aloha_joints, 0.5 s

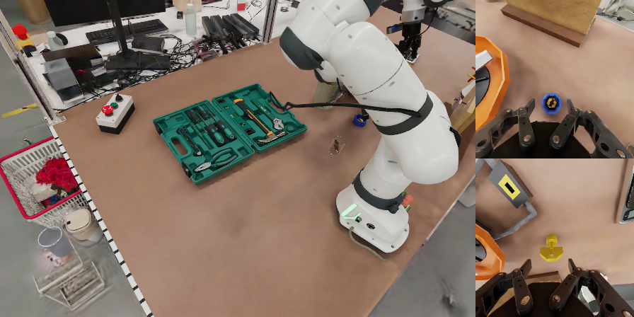R joints -13 8 36 -138 9 119 23, 327 -327 117, -46 3 -89, -9 -100 1, 83. L joints 33 54 -70 -142 45 145 70, 248 135 60, -37 -29 -88, -62 78 0, 76. Camera -51 1145 757, 46 -46 -76, -63 -77 8
[0.571, 0.940, -1.222, -2.473, 0.793, 2.534, 1.219, 0.86, -0.233, 0.134, 0.631, -2.402, 0.162, 2.084, 0.401, 0.94]

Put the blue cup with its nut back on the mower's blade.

[0.485, 0.966, -1.105, -2.442, 0.842, 2.597, 1.220, 0.86, -0.233, 0.134, 0.631, -2.402, 0.162, 2.084, 0.401, 0.94]
